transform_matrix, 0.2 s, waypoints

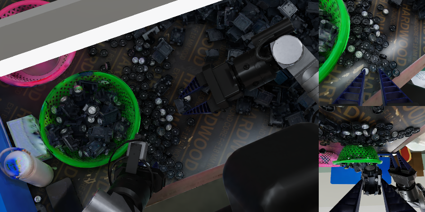R 355 -39 149, 4 86 -50, -100 5 0, 40. L 268 96 70, 42 -45 -79, -57 -81 15, 31. Camera 100 142 1211, 25 -11 -96, -41 -91 0
right matrix: -0.029 -0.999 0.042 0.355 -0.501 0.051 0.864 -0.039 -0.865 0.004 -0.502 0.149; gripper: 0.040
left matrix: 0.703 -0.572 0.422 0.268 -0.386 -0.806 -0.448 0.096 0.597 0.152 -0.788 0.070; gripper: 0.031

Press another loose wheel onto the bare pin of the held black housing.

right matrix: 0.146 -0.988 0.052 0.358 -0.501 -0.028 0.865 -0.040 -0.853 -0.152 -0.500 0.151; gripper: 0.015
left matrix: 0.659 -0.612 0.438 0.266 -0.436 -0.785 -0.441 0.106 0.613 0.099 -0.783 0.055; gripper: 0.030
